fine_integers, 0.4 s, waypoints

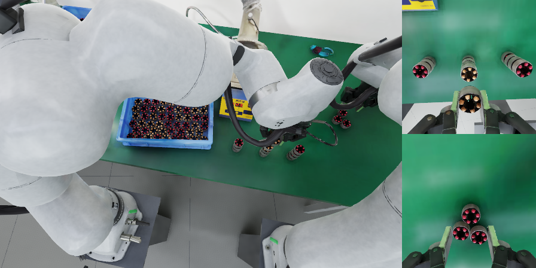R 557 -507 71, -1 0 -100, -8 -100 0, 55. L 312 -191 160, 0 -1 -100, 0 -100 1, 34. Camera -2 -3 831, 40 8 -91, 19 -98 0
55717,-50685,7129,31390,-1193,-168,5511,31220,-19148,15960,31273,43,-76,3391

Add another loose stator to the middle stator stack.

55791,-50746,6869,31398,-1187,-151,5508,31465,-19264,15674,31367,122,18,0
